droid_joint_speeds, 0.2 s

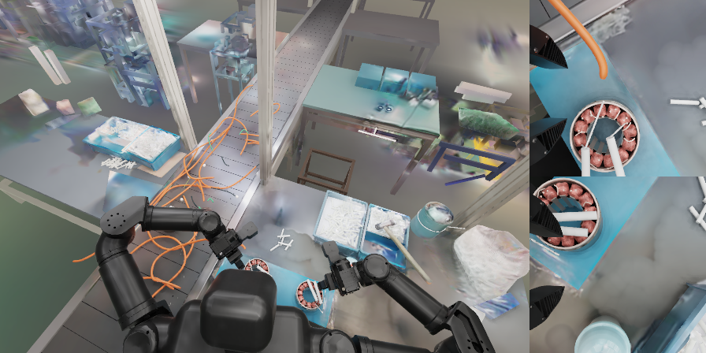R joints 86 -85 -84 -139 -149 62 -63, 244 -297 116, 14 4 -99, 31 -95 0, 56. L joints 64 143 64 -121 150 52 49, 313 79 116, 7 -8 -99, -75 -66 0, 57. Camera -53 -64 1149, 62 4 -78, 7 -100 0

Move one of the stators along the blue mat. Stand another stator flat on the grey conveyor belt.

[0.37, -0.33, -0.13, -0.02, -0.01, -0.31, -0.10, 0.43, 0.22, 1.02, -0.04, 0.89, 0.22, 0.18, -0.08, 0.42]
